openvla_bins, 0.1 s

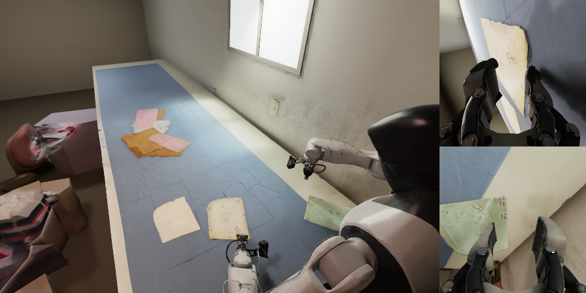R 529 173 1385, 11 67 73, 41 -70 58, 50. L 114 475 1173, 11 -11 99, -5 99 12, 33. Camera 1077, 0 -83 -55

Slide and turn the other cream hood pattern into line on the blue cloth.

128 128 128 128 128 128 106 128 130 130 128 128 128 71
